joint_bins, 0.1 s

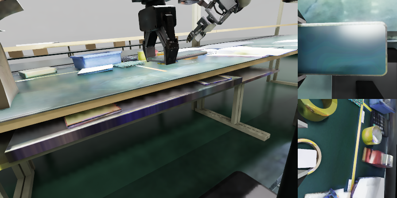R joints -56 -77 94 -124 -87 5 -35, 424 -243 102, 71 21 -68, 23 -97 -5, 70. L joints -56 58 -94 -149 99 87 51, 105 187 70, 1 -3 -100, -100 -1 -1, 78. Camera -246 418 126, 82 -44 -35, -50 -86 -9

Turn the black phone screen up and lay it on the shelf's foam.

128 132 128 132 126 128 125 166 130 128 124 128 116 126 121 88
